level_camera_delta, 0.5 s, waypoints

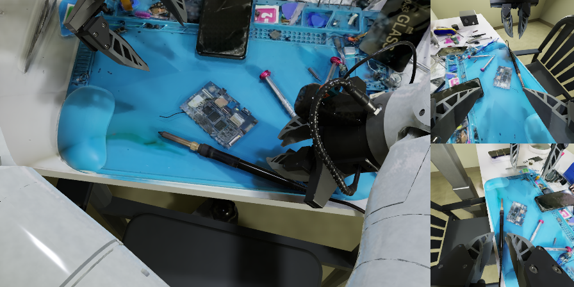R 79 611 264, -57 79 24, 39 0 92, 26. L -70 606 415, 60 70 -39, -55 1 -84, 77. Camera 711, 0 91 41, 100 0 0

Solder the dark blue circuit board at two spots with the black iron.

done
